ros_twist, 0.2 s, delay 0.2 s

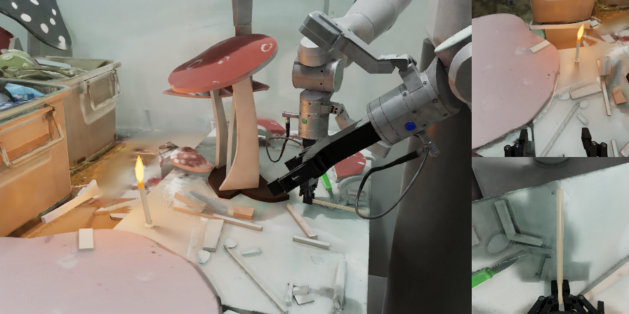R 239 -53 23, -1 0 -100, 22 98 0, 6. L 246 230 200, 79 -11 -61, -14 -99 0, 70. Camera 171 767 447, 24 -89 -38, -97 -26 0

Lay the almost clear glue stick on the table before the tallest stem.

right_twist: {linear: {x: -0.002, y: -0.001, z: 0.004}, angular: {x: 0.00, y: 0.00, z: 0.00}}
right_gripper: {position: 0.000}
left_twist: {linear: {x: 0.000, y: 0.000, z: 0.000}, angular: {x: 0.00, y: 0.00, z: 0.00}}
left_gripper: {position: 0.070}
